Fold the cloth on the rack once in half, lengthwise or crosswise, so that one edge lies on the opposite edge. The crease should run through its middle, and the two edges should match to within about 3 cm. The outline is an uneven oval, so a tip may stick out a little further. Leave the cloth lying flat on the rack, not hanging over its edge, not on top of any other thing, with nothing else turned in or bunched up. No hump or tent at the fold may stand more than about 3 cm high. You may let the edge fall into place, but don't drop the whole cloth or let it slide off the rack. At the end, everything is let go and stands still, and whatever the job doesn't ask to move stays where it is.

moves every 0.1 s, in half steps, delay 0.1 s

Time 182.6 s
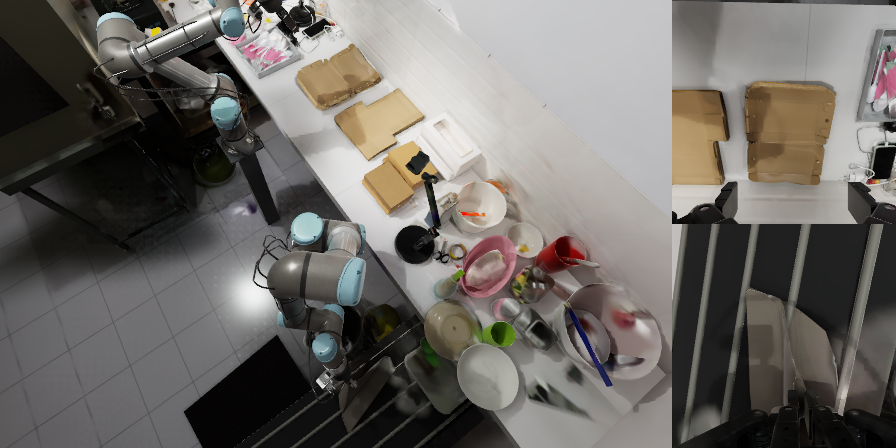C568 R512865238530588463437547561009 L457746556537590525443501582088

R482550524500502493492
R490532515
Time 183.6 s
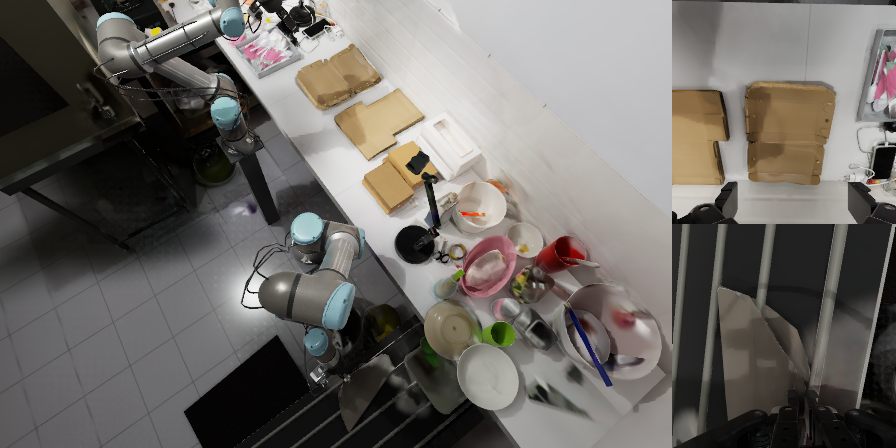C568 R509873242533587462439550562009 L457746556537590525443501582088

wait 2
R500498500500500500523
R500498500500500500523
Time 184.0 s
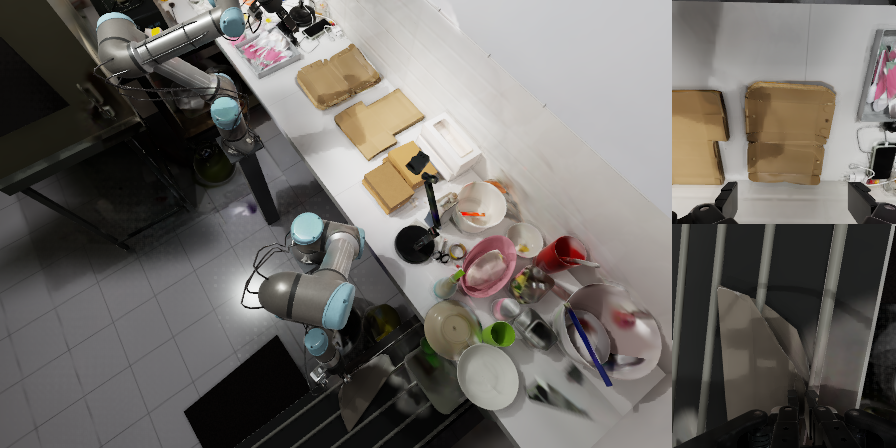C568 R509873242533587463439550562009 L457746556537590525443501582088

R499496502500500500523
R499494502500500500523
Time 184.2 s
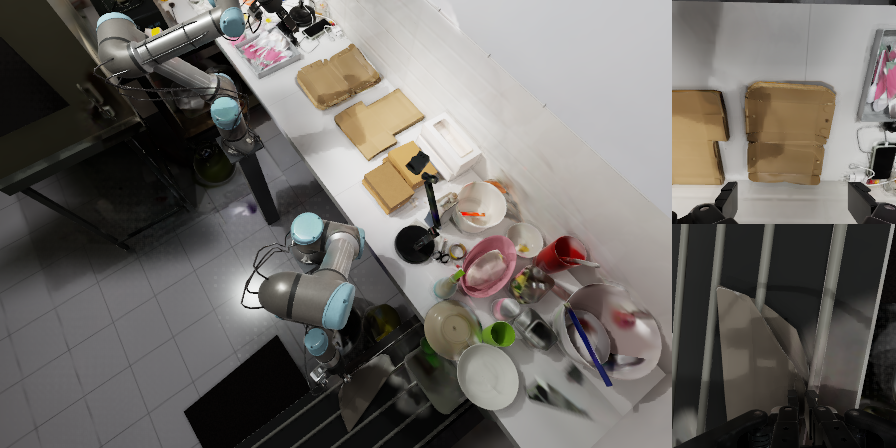C568 R509873242533587463439550562014 L457746556537590525443501582088

R496480507500500500513
R493468510
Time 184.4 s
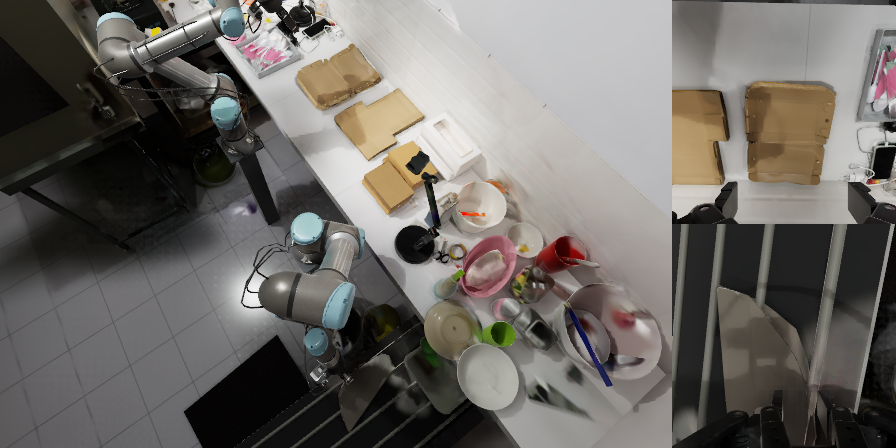C568 R509873242533587463439550562032 L457746556537590525443501582088

R501442510506498506500
R508420510512498511500
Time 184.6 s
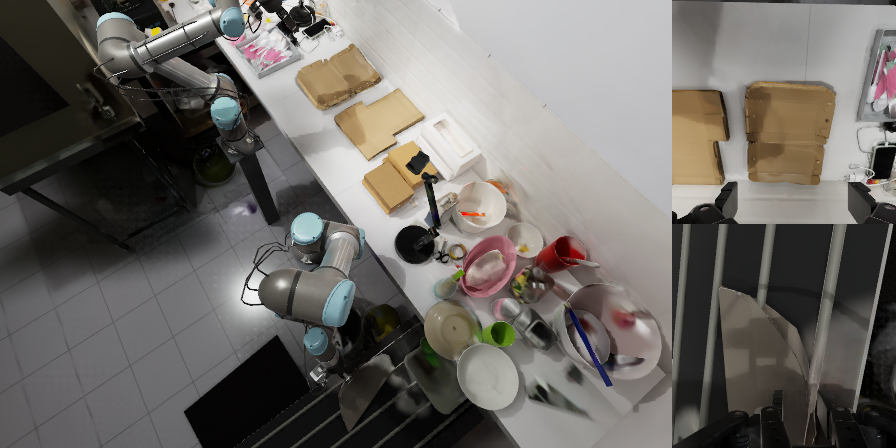C568 R508871242533587463439550562032 L457746556537590525443501582088

R533400498520496521500
R556386489527494528500
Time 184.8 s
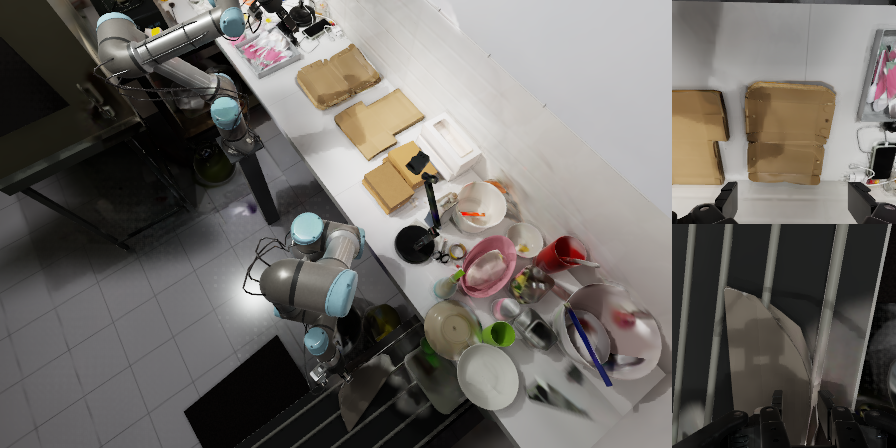C568 R509867243532588465438547563032 L457746556537590525443501582088

R578382473531492533500
R595382463534490535500
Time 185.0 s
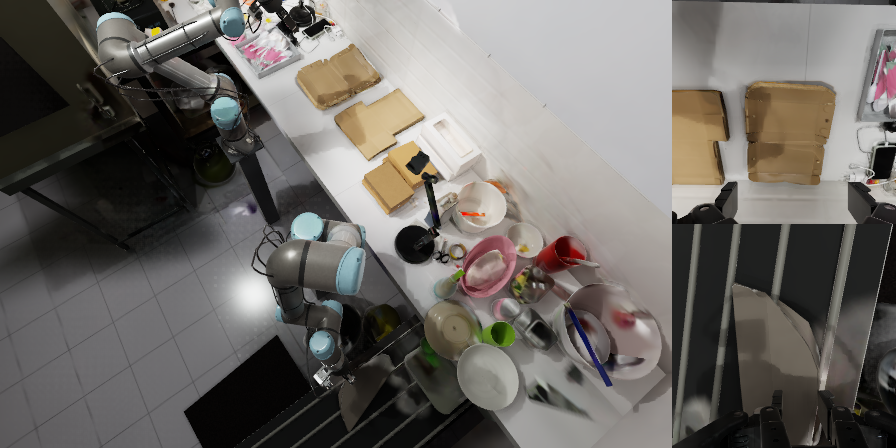C568 R512861243528591470435541564032 L457746556537590525443501582088

R609386453536490536500
R617392448538490537500
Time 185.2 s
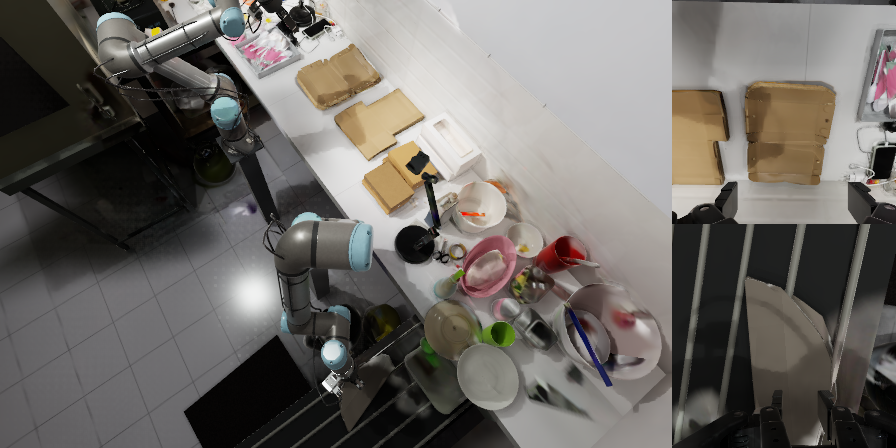C568 R517854240522595478431531566032 L457746556537590525443501582088

R614404449534492535500
R608414450531492533500
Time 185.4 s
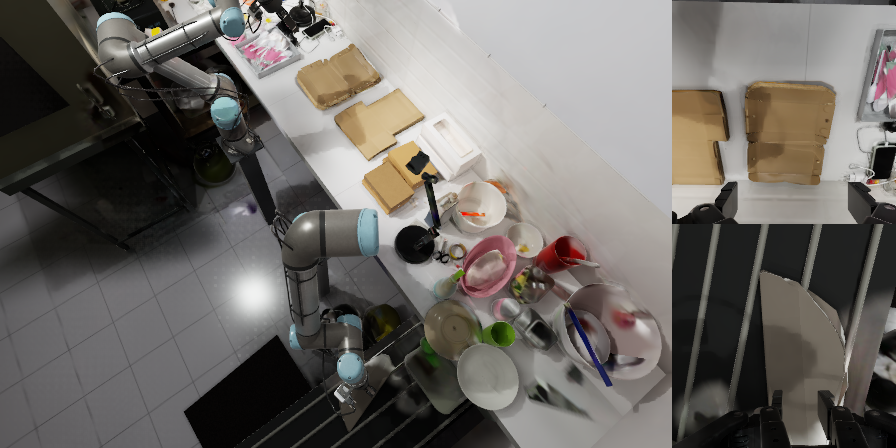C568 R524848237515598486428520566032 L457746556537590525443501582088

R591430458525494527500
R576448466520494523500
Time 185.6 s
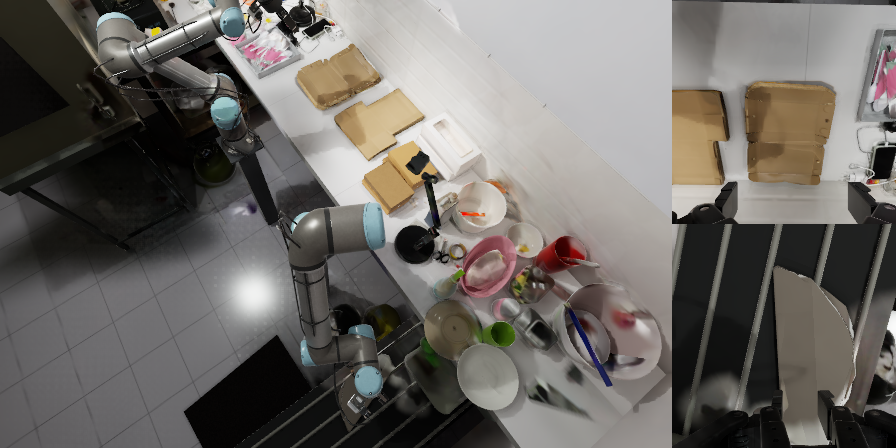C568 R530843234508599493426511566032 L457746556537590525443501582088

R552466477514496514500
R532480485509498511500
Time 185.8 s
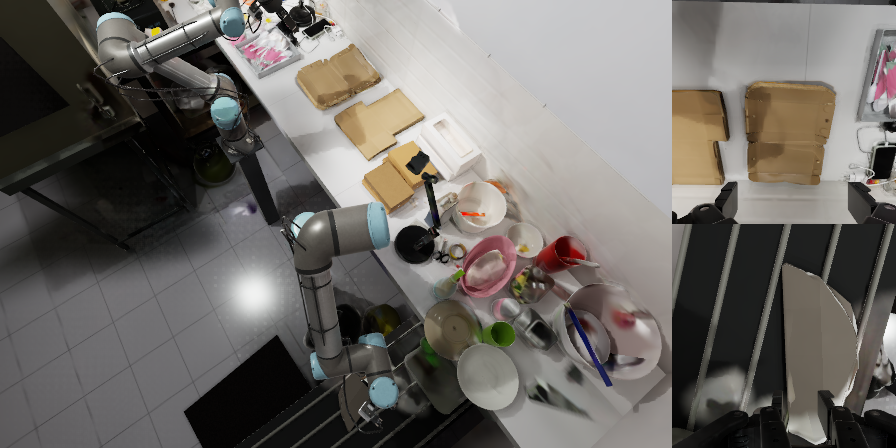C568 R535839232503600498425504566032 L457746556537590525443501582088

R517490490506498506500
R509494494
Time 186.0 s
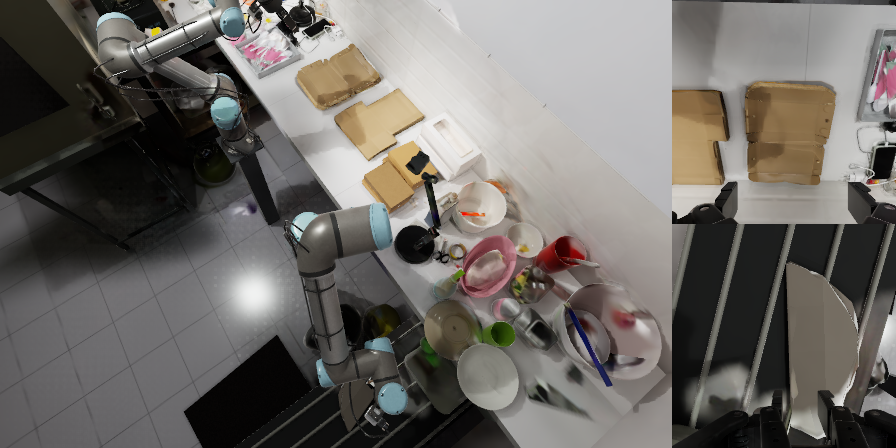C568 R538838231501600500424501565032 L457746556537590525443501582088

R503498495
hold
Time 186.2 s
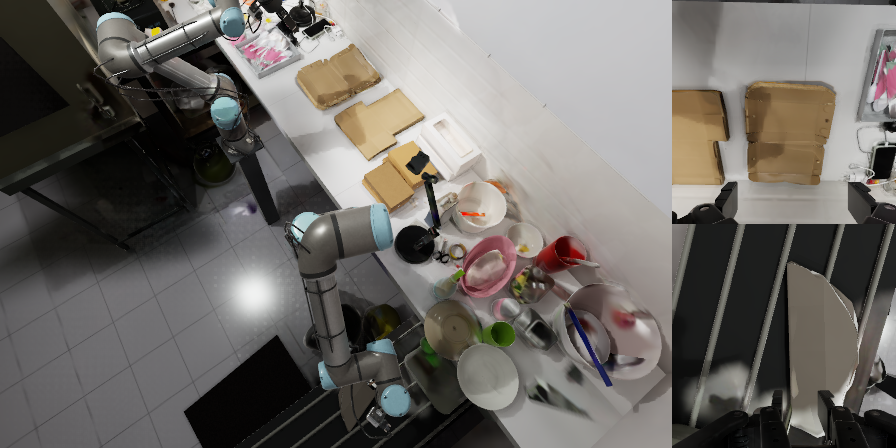C568 R538837231500600501424500565032 L457746556537590525443501582088

hold
hold
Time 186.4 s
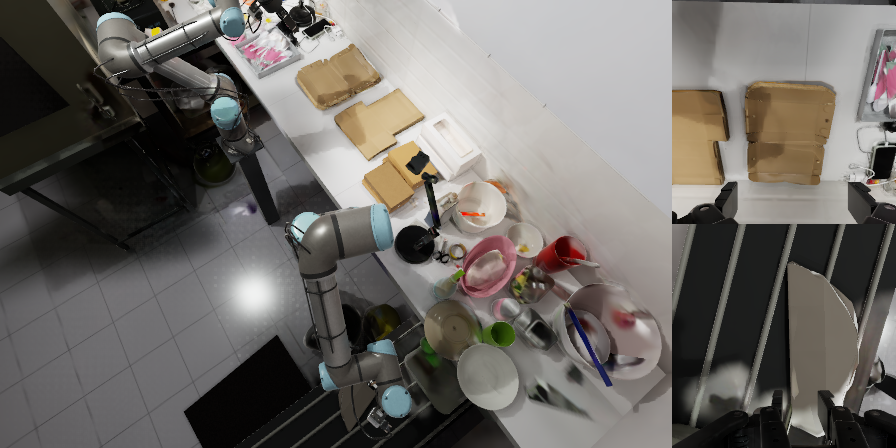C568 R538837231500600501424499565032 L457746556537590525443501582088

hold
hold
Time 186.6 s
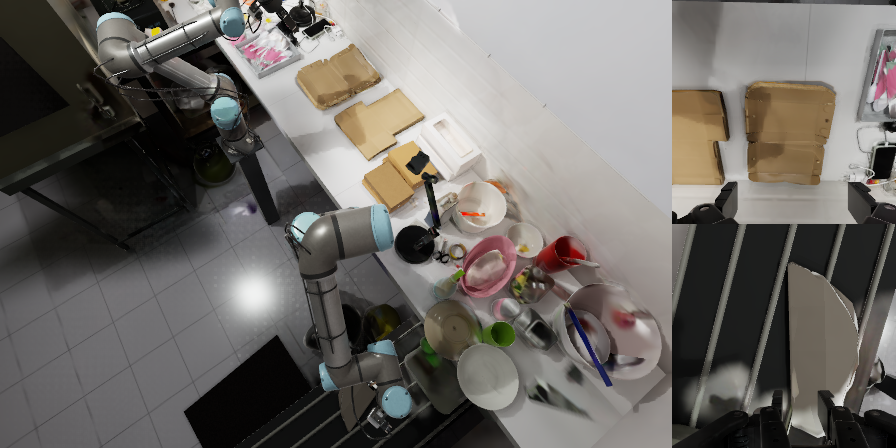C568 R538837230500600501424499565032 L457746556537590525443501582088

hold
hold
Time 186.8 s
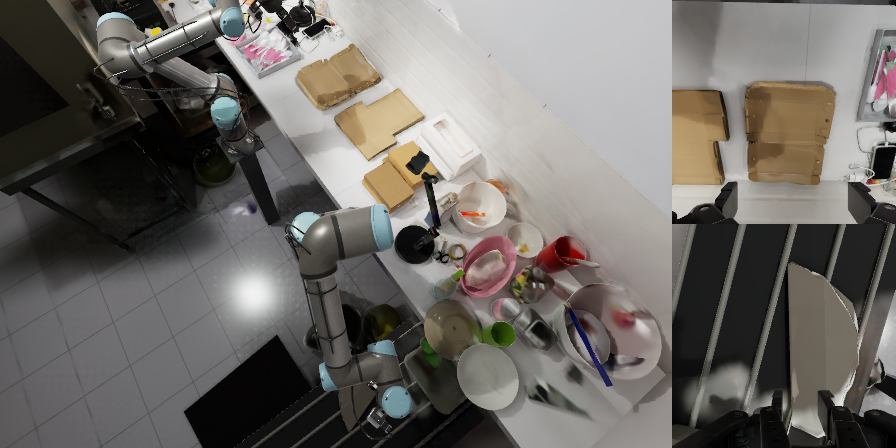C568 R538837230500600501424499565032 L457746556537590525443501582088

hold
hold
